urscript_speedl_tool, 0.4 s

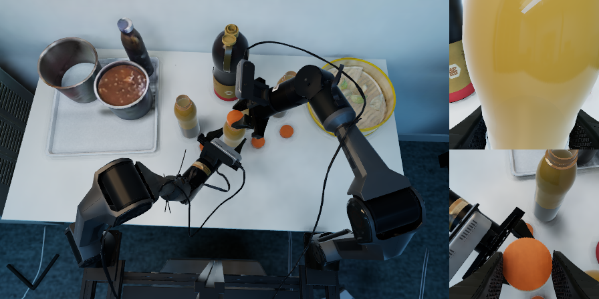R 39 664 306, -62 78 4, 8 1 100, 41. L 34 804 310, 61 21 77, 78 1 -62, 58. Camera 895, 1 95 32, 100 -1 0

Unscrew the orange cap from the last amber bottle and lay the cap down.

speedl(in_tool([-0.001, 0.000, 0.003, 0.00, 0.00, 0.00]), a=5) # right
rq_move(229) # right
speedl(in_tool([0.005, 0.003, 0.001, 0.00, 0.05, 0.03]), a=5) # left
rq_move(203) # left
